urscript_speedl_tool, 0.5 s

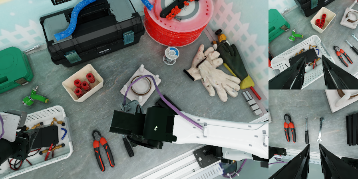R 14 619 56, -15 99 4, 88 12 47, 25. L -325 552 52, 12 82 56, 98 0 -21, 40. Camera 753, 0 95 32, 100 0 0

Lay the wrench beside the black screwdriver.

speedl(in_tool([0.030, -0.021, -0.026, -0.01, 0.04, 0.01]), a=5) # right
rq_move(185) # right
speedl(in_tool([0.000, 0.000, 0.000, 0.00, 0.00, 0.00]), a=5) # left
rq_move(145) # left
